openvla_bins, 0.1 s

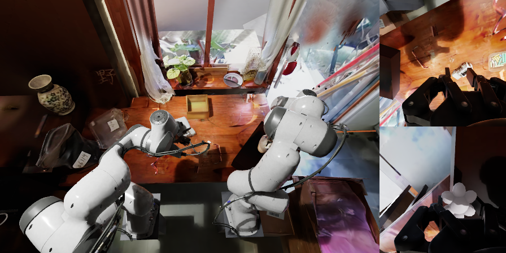R 593 21 1252, 1 54 84, -63 65 -42, 64. L -45 86 1047, 21 35 91, -92 -25 30, 41. Camera 1203, -1 -52 -85

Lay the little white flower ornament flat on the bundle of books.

130 138 124 128 128 128 67 142 134 132 124 132 132 101
